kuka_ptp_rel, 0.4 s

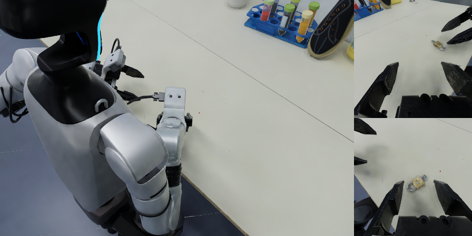R joints -5 -12 29 -55 13 83 2, 220 -5 45, 59 52 -61, 66 -75 -1, 55. L joints 24 38 12 -36 -22 22 -43, 210 139 57, 61 -65 -44, -74 -68 -2, 82. Camera -121 -357 669, 43 44 -79, 71 -70 0

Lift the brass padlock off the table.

R: PTP_REL {A1 -0.06, A2 -0.29, A3 -0.69, A4 0.17, A5 0.24, A6 0.04, A7 0.69}
R: GRIP(53.6)
